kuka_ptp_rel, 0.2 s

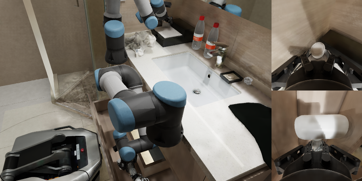R joints -92 18 115 -208 -97 -13, -97 -161 116, 11 -27 -96, 98 20 5, 33. L joints -190 -83 148 -187 -57 -40, 456 516 734, 54 45 -71, 64 -77 0, 66. Camera -293 -744 1270, 29 71 -64, 93 -37 0

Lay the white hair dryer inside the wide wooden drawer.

R: PTP_REL {A1 0.00, A2 1.66, A3 -2.53, A4 0.87, A5 0.00, A6 0.00}
R: GRIP(0.2)
L: PTP_REL {A1 1.03, A2 2.62, A3 -0.82, A4 -2.34, A5 -0.56, A6 1.01}
L: GRIP(66.0)
